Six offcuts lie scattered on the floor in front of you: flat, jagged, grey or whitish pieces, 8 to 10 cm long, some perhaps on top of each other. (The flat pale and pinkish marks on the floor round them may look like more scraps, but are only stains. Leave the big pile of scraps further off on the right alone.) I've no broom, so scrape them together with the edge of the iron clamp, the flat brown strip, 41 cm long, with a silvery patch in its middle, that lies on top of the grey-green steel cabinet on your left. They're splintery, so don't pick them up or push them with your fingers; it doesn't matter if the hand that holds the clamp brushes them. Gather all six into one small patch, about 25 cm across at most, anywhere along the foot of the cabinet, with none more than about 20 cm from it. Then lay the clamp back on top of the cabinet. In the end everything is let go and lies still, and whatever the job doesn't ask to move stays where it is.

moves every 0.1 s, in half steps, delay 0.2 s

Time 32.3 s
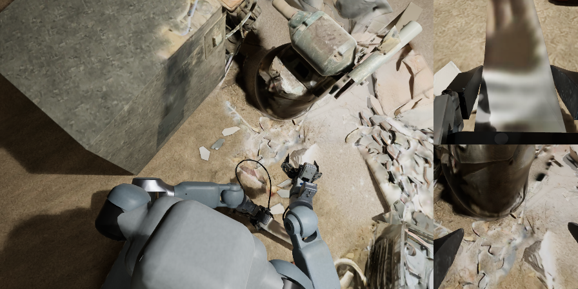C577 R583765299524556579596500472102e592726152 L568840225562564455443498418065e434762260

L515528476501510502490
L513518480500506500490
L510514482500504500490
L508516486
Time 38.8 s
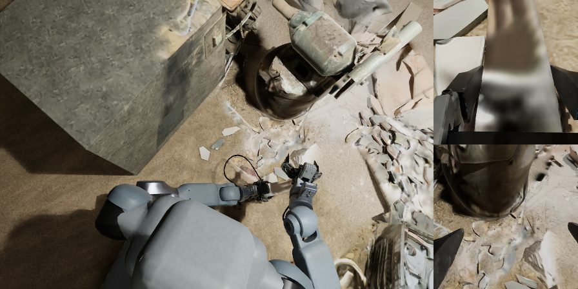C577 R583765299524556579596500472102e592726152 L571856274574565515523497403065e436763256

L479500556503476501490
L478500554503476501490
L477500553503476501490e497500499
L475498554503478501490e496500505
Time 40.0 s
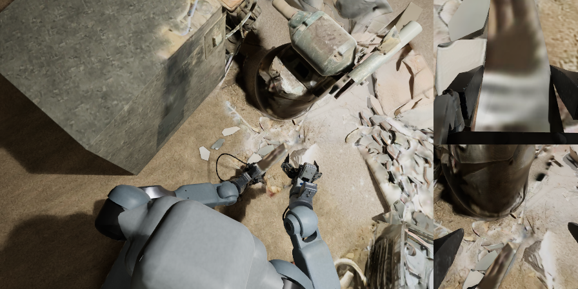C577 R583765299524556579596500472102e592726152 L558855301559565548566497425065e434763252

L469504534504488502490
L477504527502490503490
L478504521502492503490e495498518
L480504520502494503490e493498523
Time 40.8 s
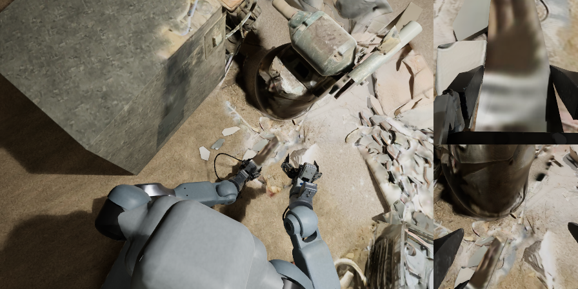C577 R583765299524556579596500472102e592726152 L553855307553565554573497432065e433763254

L477506520502494503490e496498519
L479506518502496503490e494498520
L485506514505500504490
L486506511
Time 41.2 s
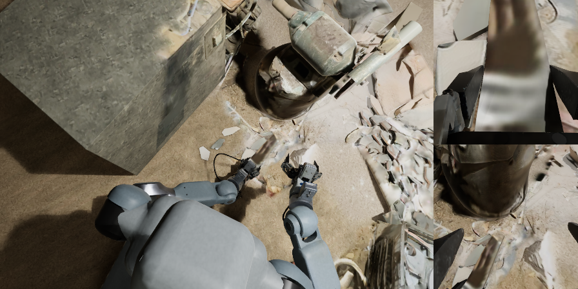C577 R583765299524556579596500472102e592726152 L551855308552565556575496434065e433763255

L488506510
L488506510
L488506510
L488506510
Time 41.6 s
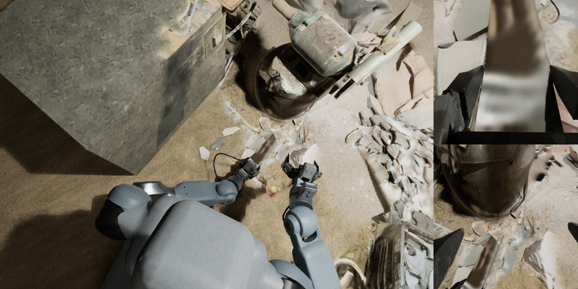C577 R583765299524556579596500472102e592726152 L551855308552565556576496435065e433763256

L488506510
L489506509
L490506506
L492506505
L492506505
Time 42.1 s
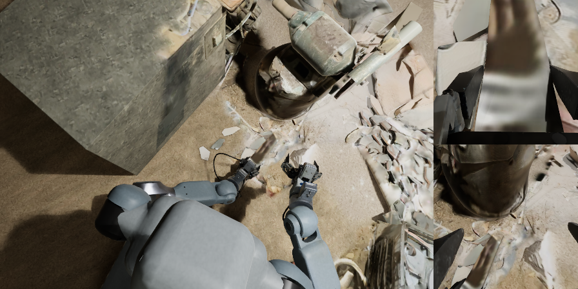C577 R583765299524556579596500472102e592726152 L551855309552564557575497434065e432762256

L497498502498500501490
L502490499497500499490
L502490499
L506490498
L508492497
L511492498
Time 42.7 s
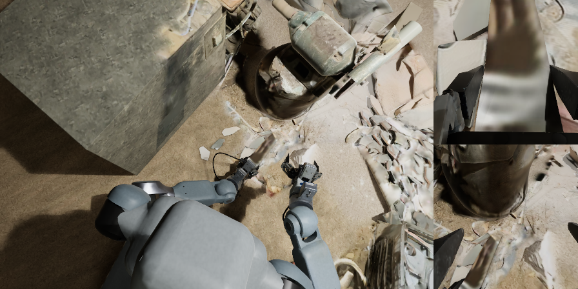C577 R583765299524556579596500472102e592726152 L550855309551565556576497435065e432762256

L511492498
L509492499
L509492499
L511492498
L513490501
L517488504
L526488512
L533488519
L530488517e522498527
L524490515e518498529
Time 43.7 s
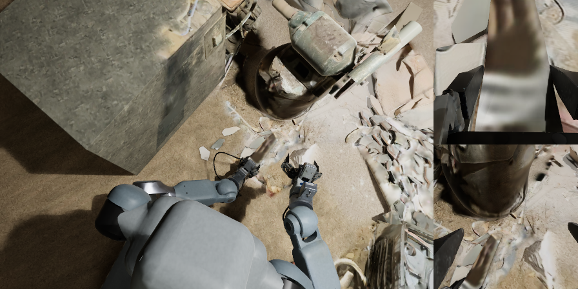C577 R583765299524556579596500472102e592726152 L552855310551566556576497435065e434762258

L525492513
L525492510
L524492508
L520492506
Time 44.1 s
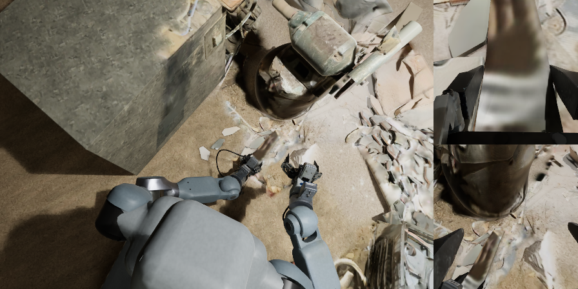C577 R583765299524556579596500472102e592726152 L555855313551566556576497435065e437762261

L520494506e516496521
L521496508e518496524
L518494505
L510496501
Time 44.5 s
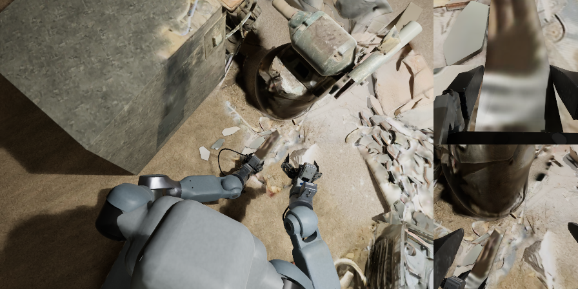C577 R583765299524556579596500472102e592726152 L557855315551565556576497435065e439762263

L506496498
L506496498
L508496497
L508496497
L506496498
L506496498
L508488497
L508482497
L509482499
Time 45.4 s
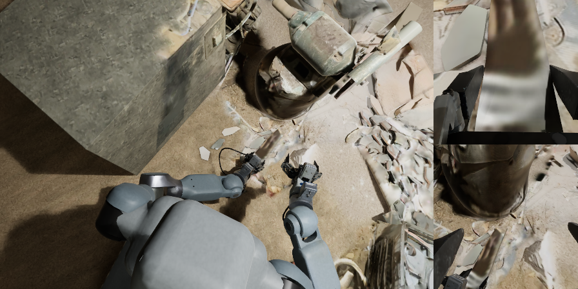C577 R583765299524556579596500472102e592726152 L557855315551565556576497435065e439762264

L514484496
L516488495
L516492495
L512494497
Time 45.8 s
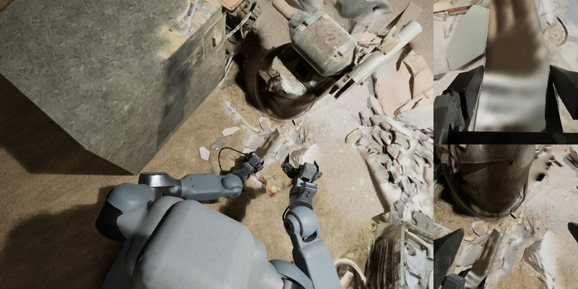C577 R583765299524556579596500472102e592726152 L556854315550566556576498435065e439762265

L511496498e508496516
L509496499e506496517
L508494502
L508492505
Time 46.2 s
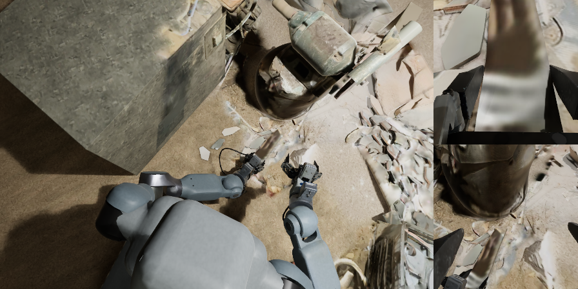C577 R583765299524556579596500472102e592726152 L557854314551566556576497435065e439761265

L505492504
L507494503
L507494503
L508494502
L507494500
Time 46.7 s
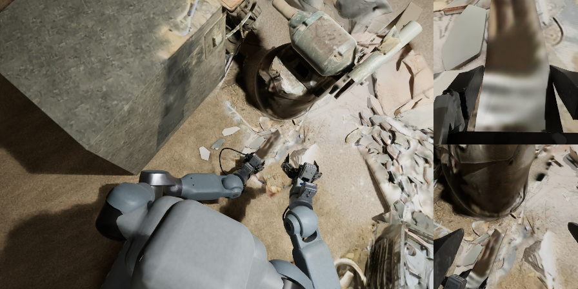C577 R583765299524556579596500472102e592726152 L557854315551565556576497435065e439761266

L507494500
L507494500
L507494500
L507494500
L507494500
L506496498
L504496500
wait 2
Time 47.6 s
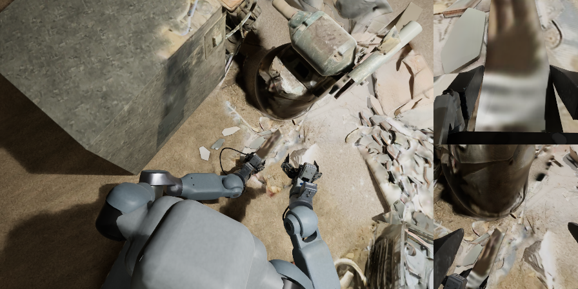C577 R583765299524556579596500472102e592726152 L558854315551565556576497435065e439761266

L498500501500498500490
L495500503500496500490
L488502510500490500490
L478506514498486501490
L465510520498482501490
L455510522499480503490e494500502
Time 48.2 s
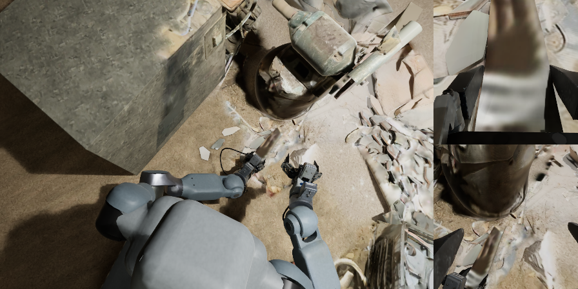C577 R583765299524556579596500472102e592726152 L556853317548565559580496440065e439761266

L447508522499478503490e489500502
L447506522501480502490
L444506519501480502490
L441506516498480501490
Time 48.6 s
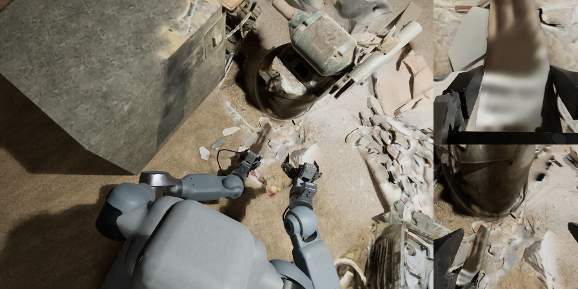C577 R583765299524556579596500472102e592726152 L546854322538565566588497453065e438761265

L439506515498480501490
L437504516499478503490
L436506515499478503490
L438506514500480500490e482498502
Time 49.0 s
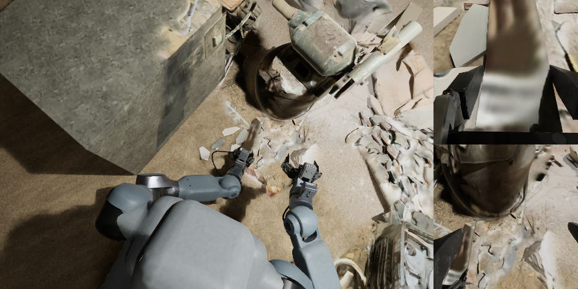C577 R583765299524556579596500472102e592726152 L537854325529565570593497464065e435762263

L437506512500480500490e483498504
L438506511500480504490
L443506508499480503490
L445506507499480503490
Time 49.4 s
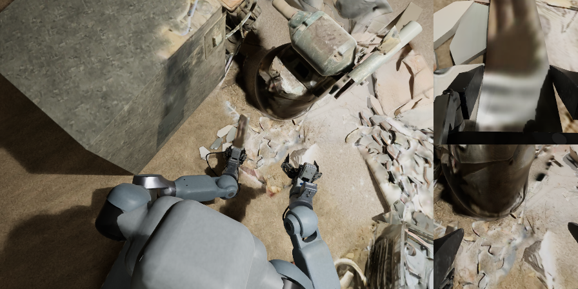C577 R583765299524556579596500472102e592726152 L526854328518565574598497479065e433762262

L445506507499478503490
L447506506499478503490
L451506501498480501490e498500501
L452508500499480503490e499500506
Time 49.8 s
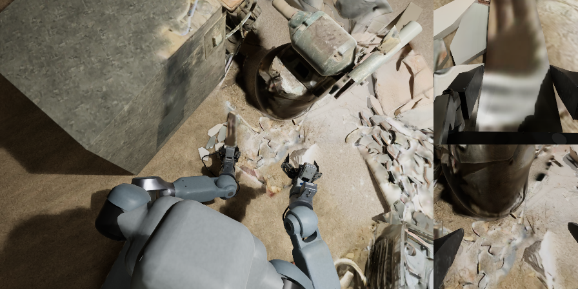C577 R583765299524556579596500472102e592726152 L516853330507565576600497494065e432762260

L458506501500482504490
L461506501499480503490
L460506500499480503490
L456508497500480504490
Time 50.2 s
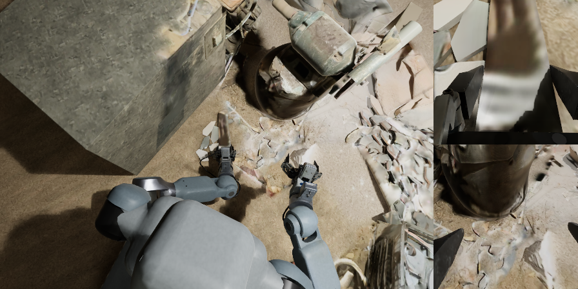C577 R583765299524556579596500472102e592726152 L509853330496565576600496508065e434762259

L456508495500480504490
L461508494500480504490
L467506497500484504490
L472506497500488504490e506500501
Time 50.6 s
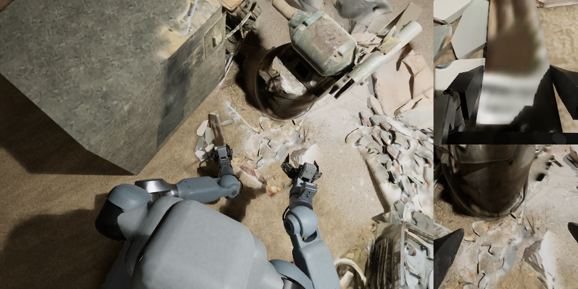C577 R583765299524556579596500472102e592726152 L503854329483565574597497525065e436763258

L487496501
L504488507499502503490
L518478510499508503490
L524472511499508503490
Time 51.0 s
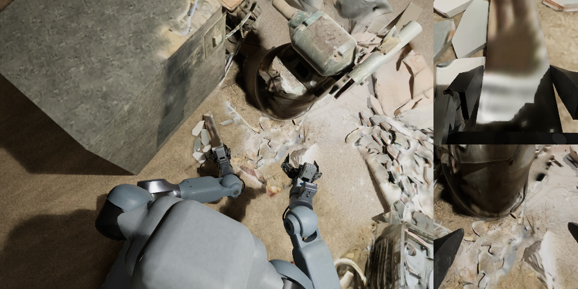C577 R583765299524556579596500472102e592726152 L501853329480565573596497529065e438763258

L513480509501506502490
L504486507
L495496503
L492500503
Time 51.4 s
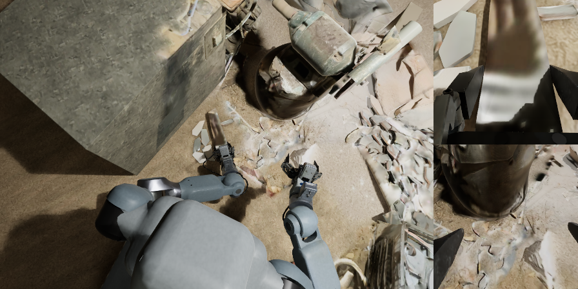C577 R583765299524556579596500472102e592726152 L506848330483565574596496526065e438762259

L494500502
L494500502
L494502502
L492502503
L492502503
L492502503
L489496502500504504490
L486492504500506504490
L473492503501510502490
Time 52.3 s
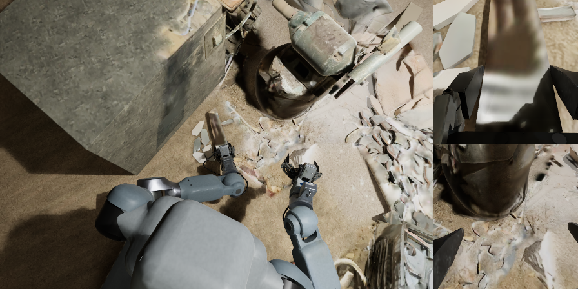C577 R583765299524556579596500472102e592726152 L505847330483565574597497525065e435762260

L462496500501516502490
L443502496499522503490
L432504494499524503490
L426502488498528501490e388468491
